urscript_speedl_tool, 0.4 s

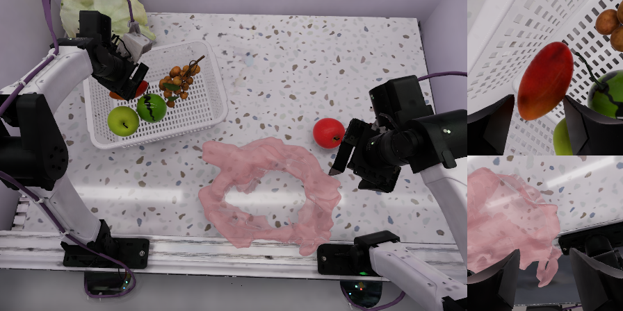R 225 610 177, -7 97 21, 91 15 -38, 60. L -311 736 466, 8 91 40, 82 17 -55, 63. Camera 798, -1 94 34, 100 1 0

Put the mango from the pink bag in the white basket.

speedl(in_tool([0.102, -0.015, 0.077, -0.04, 0.02, -0.50]), a=5) # right
rq_move(0) # right
speedl(in_tool([0.004, -0.001, -0.101, -0.01, 0.00, -0.04]), a=5) # left
rq_move(67) # left
